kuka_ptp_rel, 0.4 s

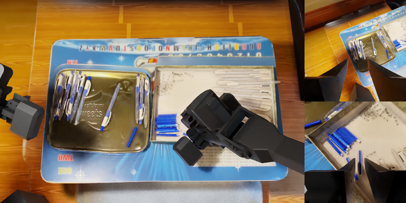R joints -2 97 56 -20 2 3, 253 -76 36, 33 34 -88, 73 -69 1, 18. L joints 39 64 74 -67 8 12, 257 296 243, 50 -24 -83, -43 -90 0, 38. Camera 27 29 913, 31 0 -95, 1 -100 0

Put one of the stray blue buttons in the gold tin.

R: PTP_REL {A1 0.05, A2 1.50, A3 -1.95, A4 3.44, A5 0.03, A6 0.06}
R: GRIP(19.1)
L: GRIP(38.5)
